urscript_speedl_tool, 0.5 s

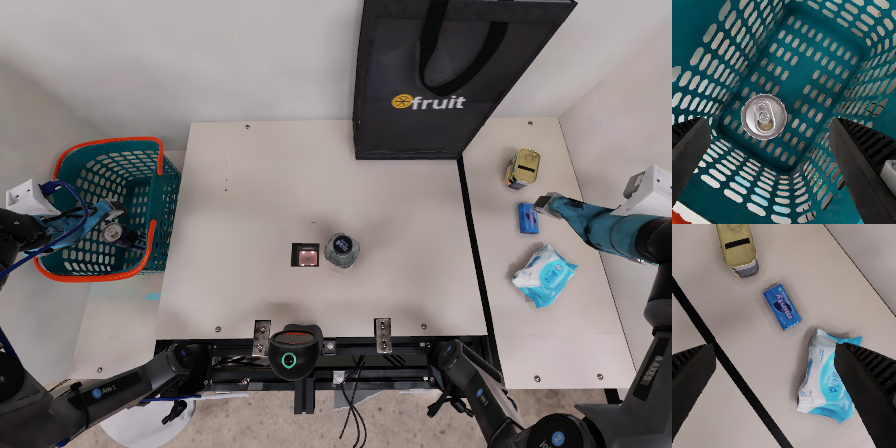R 441 480 151, 27 88 40, 83 0 -56, 93. L -555 586 179, -26 90 35, 81 1 58, 93. Camera 812, 0 95 30, 100 0 0

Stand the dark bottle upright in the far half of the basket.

speedl(in_tool([0.000, 0.000, 0.000, 0.00, 0.00, 0.00]), a=5) # right
rq_move(0) # right
speedl(in_tool([-0.026, 0.093, -0.106, -0.15, 0.01, 0.29]), a=5) # left
rq_move(0) # left
